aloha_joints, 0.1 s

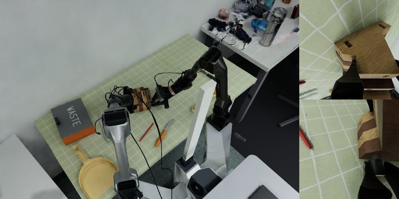R joints 13 107 -32 -60 -37 6, 309 -110 25, 40 61 -68, 90 -38 20, 27. L joints -30 112 -66 -71 29 -27, 362 -15 83, 25 -67 -70, 76 -32 57, 64. Camera -321 443 1147, 47 -39 -79, -64 -77 0
[-0.526, 1.957, -1.159, -1.241, 0.514, -0.475, 0.64, 0.226, 1.875, -0.550, -1.043, -0.640, 0.100, 0.27]

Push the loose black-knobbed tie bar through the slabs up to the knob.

[-0.526, 1.957, -1.159, -1.241, 0.514, -0.475, 0.53, 0.250, 1.882, -0.570, -1.031, -0.630, 0.116, 0.16]
